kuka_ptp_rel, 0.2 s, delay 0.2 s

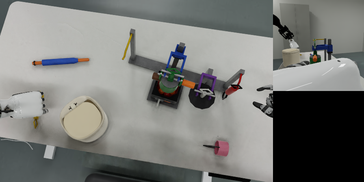R joints 8 -48 78 73 -56 30 22, 420 -340 211, 21 97 14, 98 -21 -2, 36, tips -42 126 185, -42 180 195, -48 131 147, -67 136 137, -87 143 130. L joints -71 72 28 -85 133 39 -25, 291 352 40, 0 6 -100, 32 -94 -6, 15, tips 18 115 195, 17 167 199, 28 130 154, 49 134 149, 71 139 144. Camera 182 -23 967, 25 4 -97, 16 -99 0

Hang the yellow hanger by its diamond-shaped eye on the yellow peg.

R: GRIP(42.7)
L: PTP_REL {A1 0.04, A2 0.06, A3 0.01, A4 -0.08, A5 0.12, A6 0.06, A7 0.16}
L: GRIP(0.0)
